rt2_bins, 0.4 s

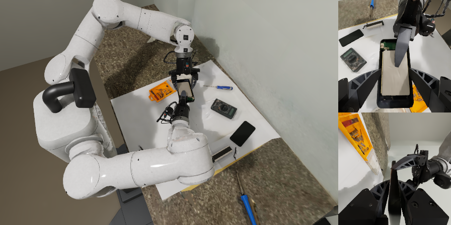R 452 71 147, 52 85 -8, 3 7 100, 14. L 463 101 151, -14 -46 -87, -96 29 0, 75. Camera 147 -402 919, 21 46 -86, 91 -42 0

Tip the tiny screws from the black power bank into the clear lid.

0 128 128 127 127 128 128 255 128 128 128 128 128 128 0
